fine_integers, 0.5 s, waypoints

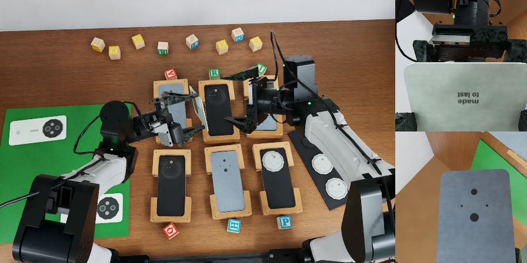R 380 -60 195, 32 83 -45, -75 -6 -66, 99. L 333 18 225, 25 -97 0, -74 -19 -64, 73. Camera 17 32 916, 36 -2 -93, -4 -100 0
37964,-6016,19502,-17329,10790,2358,9947,33319,1800,22468,10438,-16607,18629,7322

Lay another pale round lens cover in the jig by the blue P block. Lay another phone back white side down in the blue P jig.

38112,-5601,20350,-17103,10456,2633,10027,31997,1718,22872,9946,-16819,18830,6204
